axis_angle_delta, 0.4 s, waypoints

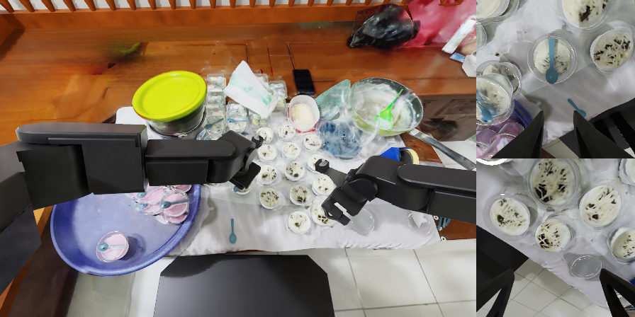R 399 -246 127, 0 0 -100, 71 -71 0, 94. L 459 26 130, 0 -1 -100, -57 -82 0, 31. Base. Camera 217 25 675, 50 0 -87, 1 -100 0

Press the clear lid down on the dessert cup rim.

done
